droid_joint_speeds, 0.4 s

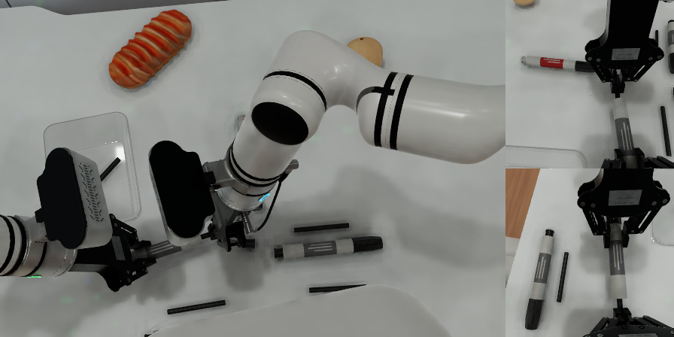R joints 72 111 39 56 -103 63 -43, 299 46 52, -6 26 -96, 98 20 -1, 6. L joints -18 -85 125 91 -77 -55 54, 279 141 55, 11 -49 -87, -98 -21 0, 18. Camera 97 22 774, 36 -4 -93, -11 -99 0

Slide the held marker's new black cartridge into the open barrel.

[0.02, 0.02, 0.02, -0.04, 0.02, 0.01, -0.05, 0.66, 0.00, 0.00, 0.00, -0.01, 0.00, 0.00, 0.01, 1.00]
